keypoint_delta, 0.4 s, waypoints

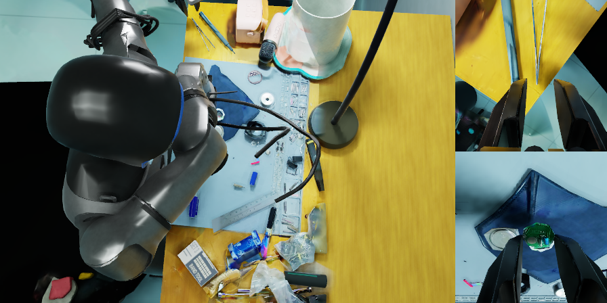R -45 875 334, 10 99 0, 6 0 100, 25. L -84 865 578, 18 94 -30, -86 0 -52, 22. Camera 915, 0 96 27, 100 0 0

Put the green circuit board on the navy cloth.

R491500502495500511495500484 L500500500496500497504500502
